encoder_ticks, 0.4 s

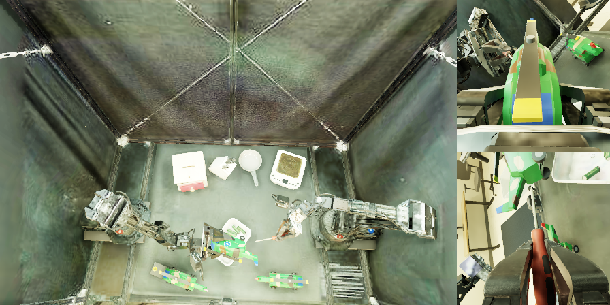R joints -17 -36 60 73 49 -29, -77 -186 215, -55 68 -48, 55 -14 -83, 13. L joints -22 11 49 -25 -56 63, -102 2 169, -2 -99 -11, -64 10 -77, 53. Camera -216 -3 1244, 43 1 -90, 3 -100 0
1859,1634,2736,2881,2605,1715,13,1801,2172,2602,1760,1409,2762,53

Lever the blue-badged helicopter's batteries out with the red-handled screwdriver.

1853,1638,2735,2878,2608,1715,0,1799,2167,2596,1750,1412,2688,11
